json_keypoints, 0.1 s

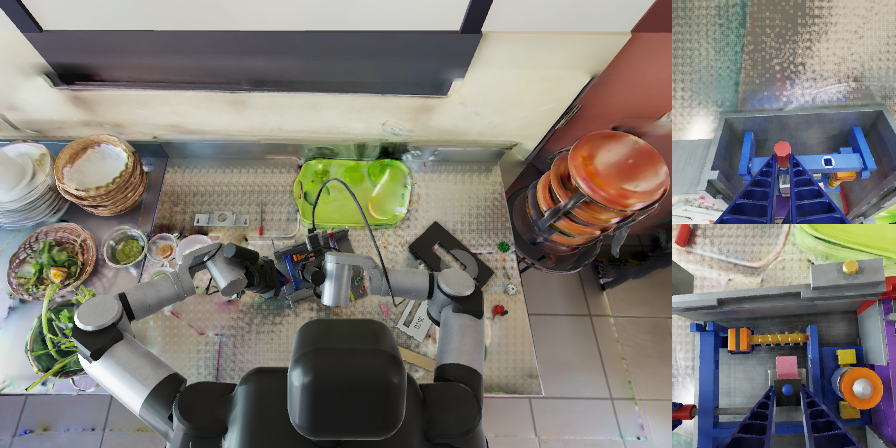R 412 41 54, 45 25 -86, 33 -94 -10, 22. L 363 132 50, 13 -37 -92, 95 31 1, 12. Camera 44 -2 1171, 41 -2 -91, 0 -100 2
{"right": {"points": [357.4, 11.6, 156.6, 404.7, 61.1, 55.8, 418.7, 21.7, 51.8]}, "left": {"points": [347.2, 177.0, 160.5, 378.1, 137.1, 50.5, 347.8, 127.1, 50.2]}}

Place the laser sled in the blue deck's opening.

{"right": {"points": [355.4, 13.7, 156.6, 403.2, 61.4, 55.6, 416.1, 25.0, 51.9]}, "left": {"points": [347.8, 173.8, 161.6, 373.0, 132.2, 51.5, 353.9, 126.0, 51.3]}}
